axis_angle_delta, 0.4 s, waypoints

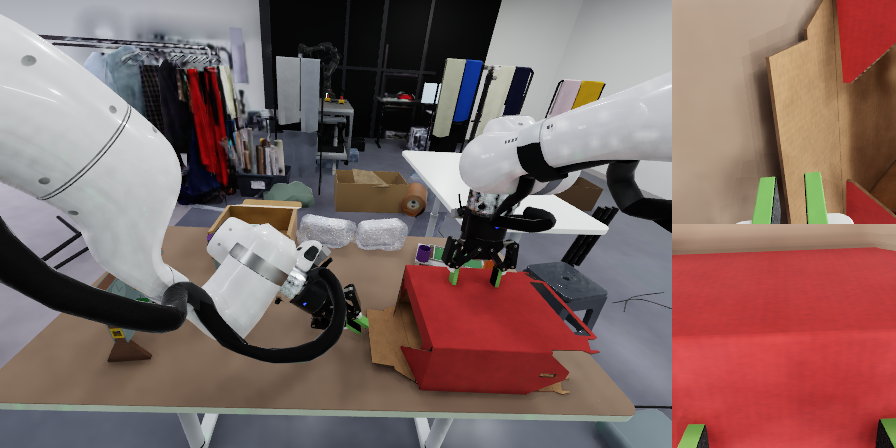R 470 -313 122, -20 1 -98, -3 -100 0, 87. L 418 -63 41, -1 -78 -62, -1 -62 78, 18. Camera -19 17 532, 87 -3 -49, -1 -100 6

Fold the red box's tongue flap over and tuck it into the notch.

right position: -0.4 0.0 -0.4; rotation: -0.10 0.99 0.01 0.3; gripper: 8.8
left position: -0.1 -1.5 -1.8; gripper: 1.8
